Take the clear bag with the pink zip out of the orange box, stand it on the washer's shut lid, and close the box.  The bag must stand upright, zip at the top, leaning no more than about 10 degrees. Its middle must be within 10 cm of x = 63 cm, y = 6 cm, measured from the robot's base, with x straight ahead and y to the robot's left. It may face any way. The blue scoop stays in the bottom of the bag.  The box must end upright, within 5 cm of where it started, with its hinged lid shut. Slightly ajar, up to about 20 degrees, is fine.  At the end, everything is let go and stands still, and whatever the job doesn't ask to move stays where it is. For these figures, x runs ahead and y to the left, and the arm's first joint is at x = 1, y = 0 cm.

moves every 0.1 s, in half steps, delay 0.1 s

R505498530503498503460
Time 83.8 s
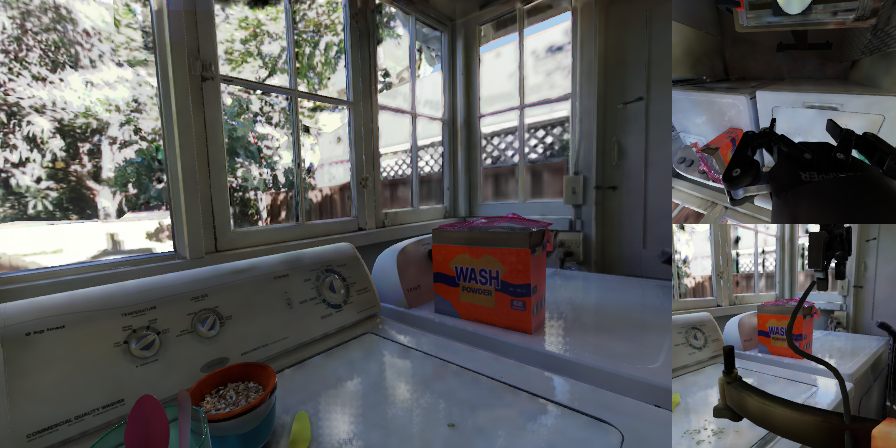C504 R571502304514597521424524439084e657425217

R510494558504496505460
R515492586507492508460
R518492603507490508465
R518492610509490508475
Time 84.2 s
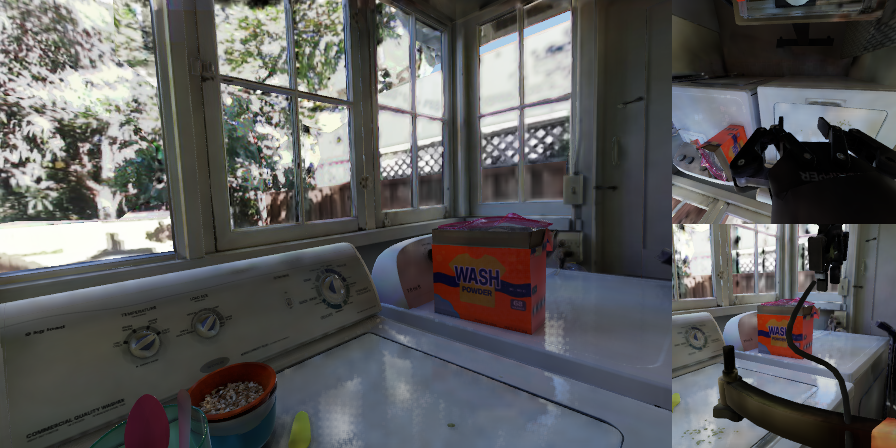C504 R572501310511597522424523439056e657425218

R517494608509490508485
R515494606509490508495
R515492606509490510500
R514490609509490510500
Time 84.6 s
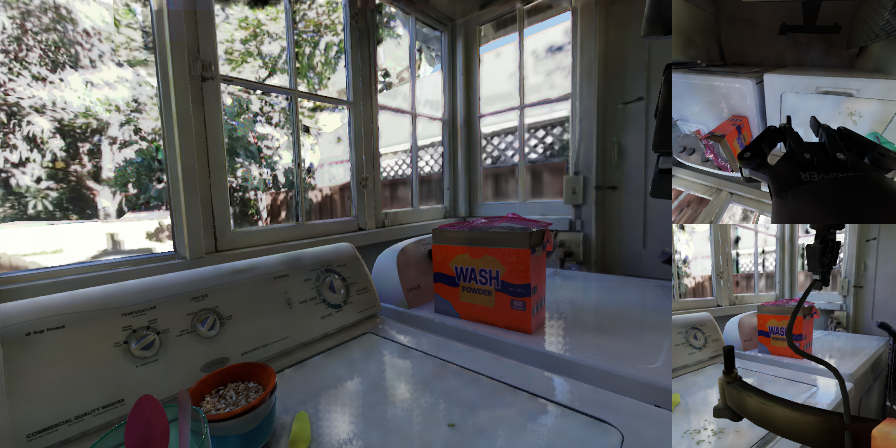C504 R575500325505596526425521437036e655423221

R514488609509488508500
R514488611511488507500
R512488611511490507500
R512490611511490507500
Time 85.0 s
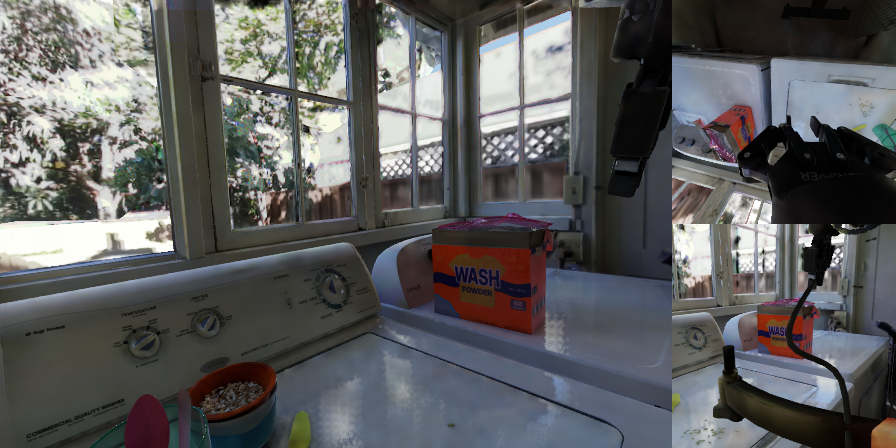C504 R577500339498595530427519434036e653421226

R513490613509490508500
R513492613508490506500
R514492615510490505500
R514494615511490507500
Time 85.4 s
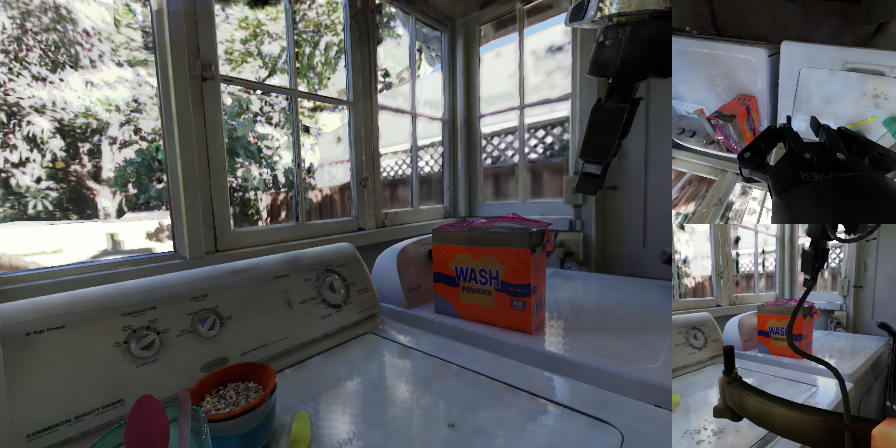C504 R580499353493594533429518432036e650420233

R511494614511488507500
R513494613509488508500
R510494612507490510500
R507494613507490510500
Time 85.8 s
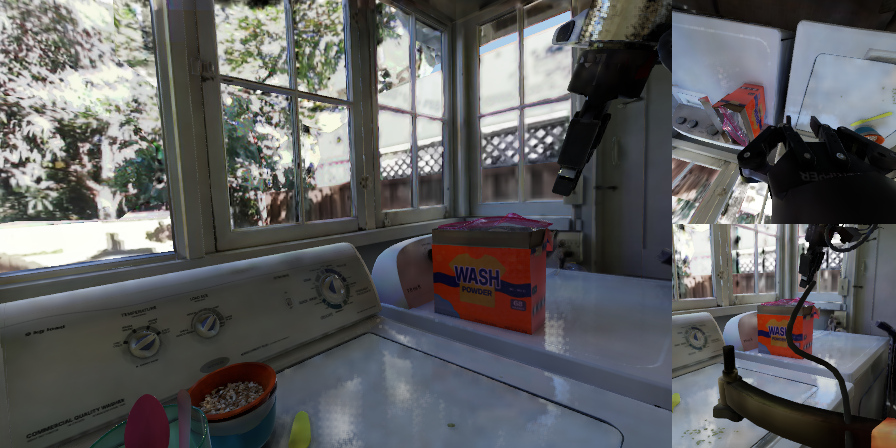C504 R583499368488592537431519430036e647418241

R504496612507490510500
R502498613507490510500
R502498611507488510500
R502498613510488512500
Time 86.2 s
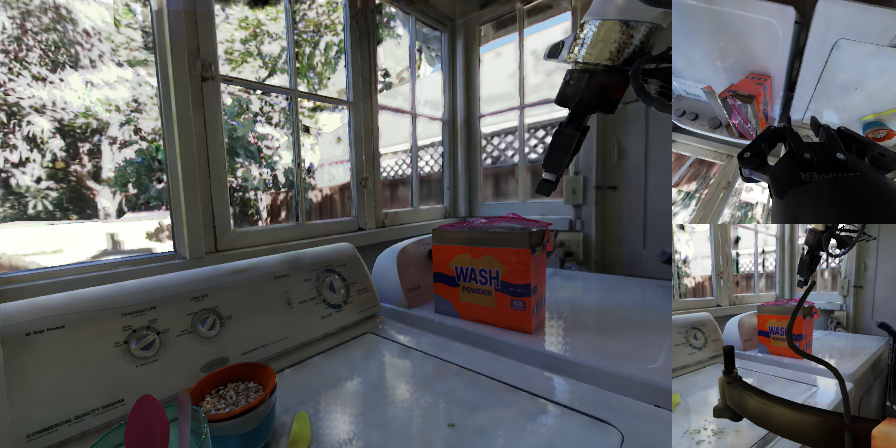C504 R586500383482590539433518428036e643418250

R503498615510488512500
R503498615509490510500
R503498615511490509500
R502498617511490509500
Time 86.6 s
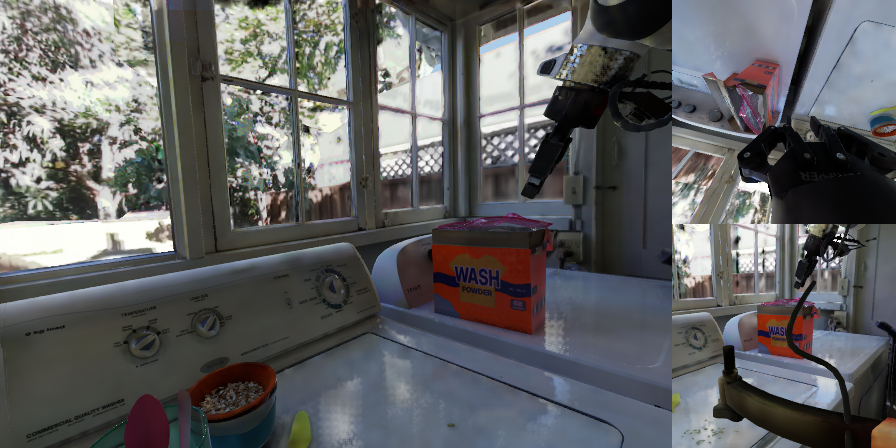C504 R588500395476588541435517426036e639418259

R502500617511490509500
R503500615511490507500
R504500604511492507500
R504500591510492505500
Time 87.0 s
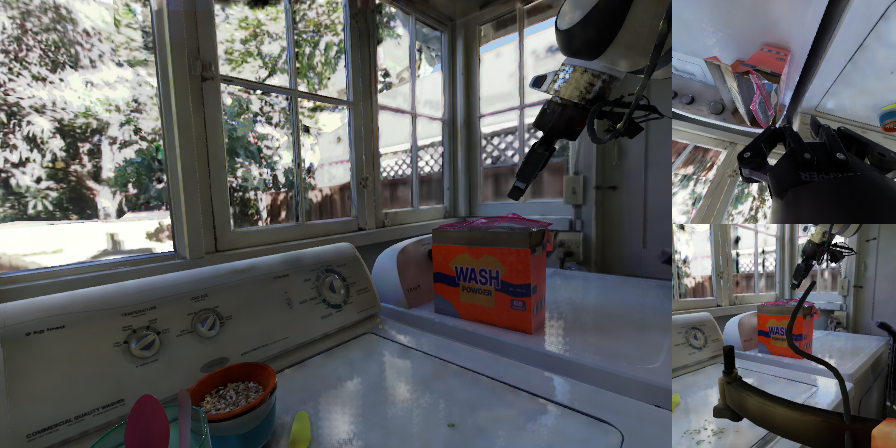C504 R589501409470585543437516424036e634421269

R504496566508494504500
R504494558507494502500
R503492549505496503500
R503492543503496503500
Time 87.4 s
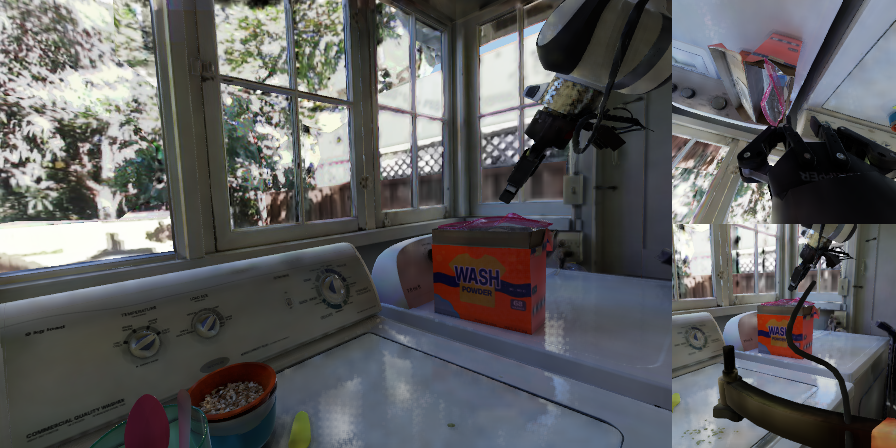C504 R590503419467583545439517423036e629424277

R502494539503496503500
R503494535503494503500
R500494532501494504500
R499494530501494504500
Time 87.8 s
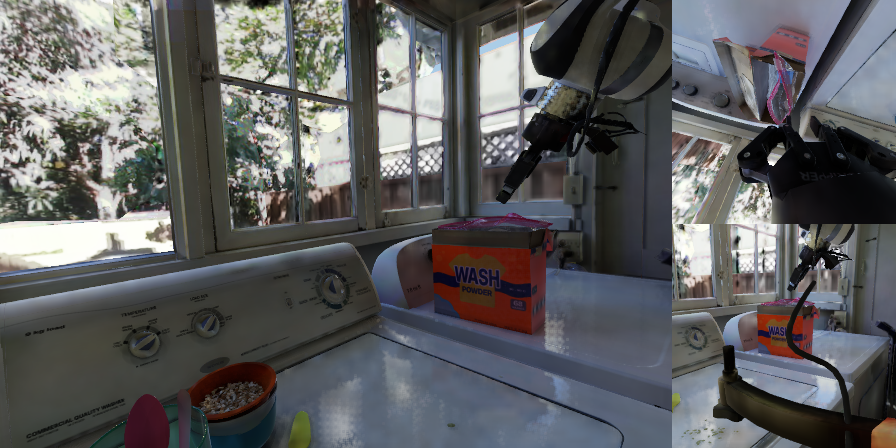C504 R591503424466582546439518423036e628425280

R499494530501494504500
R497494524501496504500
R497494518
R495492512
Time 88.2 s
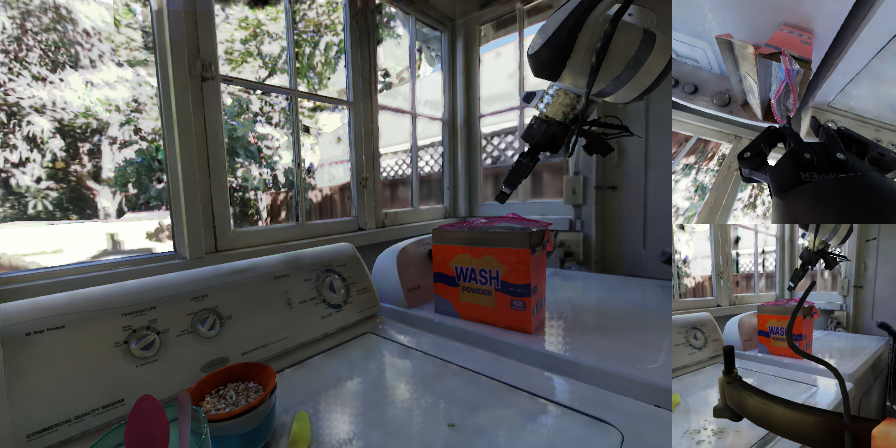C504 R592503426465582546439518423036e627426282

R495492510
R494490508
R494490508
R496492508
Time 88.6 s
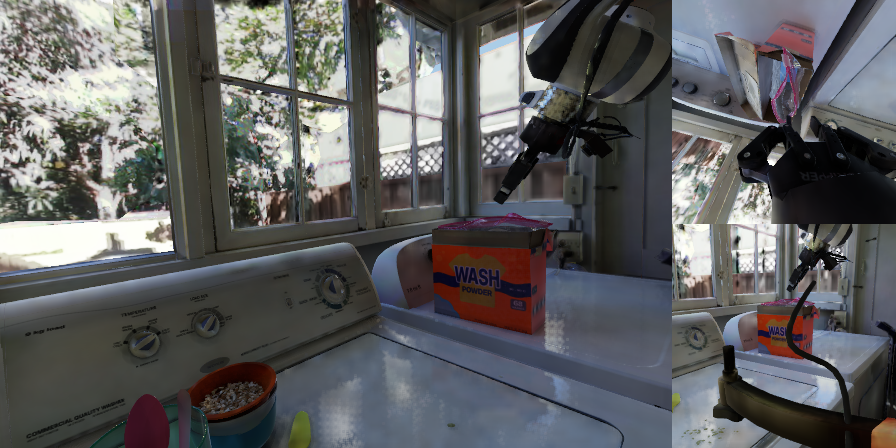C504 R591503427465581546439518422036e627427283

R499496504
hold
hold
hold
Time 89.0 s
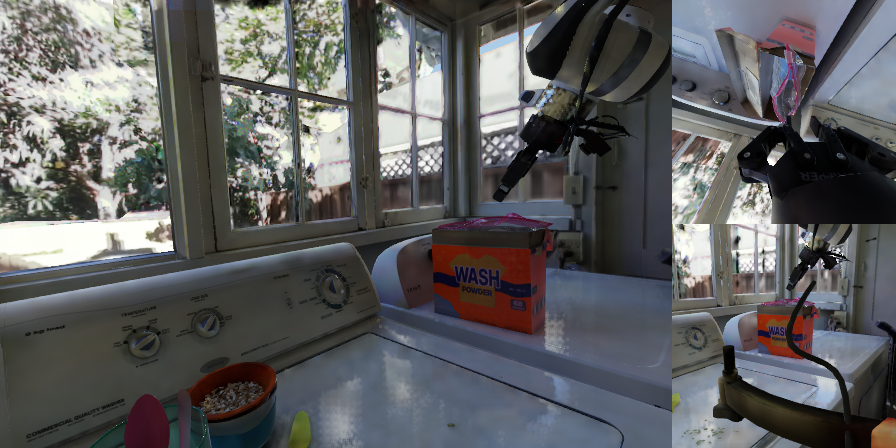C504 R591502428463581546440517422036e627427283

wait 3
R493516513
R487532525
R483546533
R484550536
